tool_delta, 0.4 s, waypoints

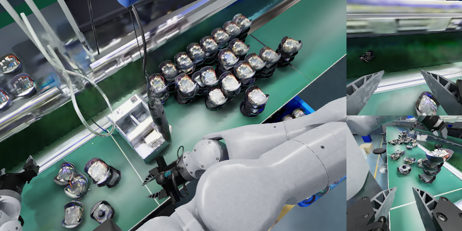R -88 728 65, -77 56 -31, -38 -1 93, 34. L -492 698 136, -39 59 71, 87 -1 49, 83. Camera 841, -1 92 40, 100 1 0

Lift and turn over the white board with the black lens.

R543489614478497517499
